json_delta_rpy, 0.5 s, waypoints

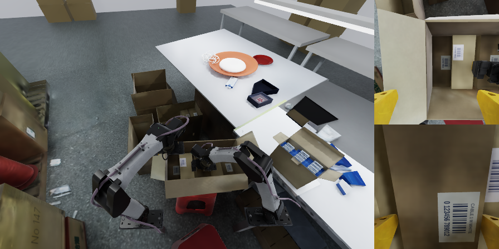R 281 -17 -50, 17 7 -98, 5 -100 -6, 94. L 271 170 194, 28 8 -96, 7 -100 -6, 94. Camera -111 65 869, 63 1 -77, -2 -100 -3

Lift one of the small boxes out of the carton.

{"right": {"position": {"x": -0.2, "y": -1.8, "z": -1.1}, "rotation": {"roll": -0.4, "pitch": 0.0, "yaw": 0.5}, "grip": 0.85}, "left": {"position": {"x": -0.1, "y": 0.1, "z": -0.3}}}
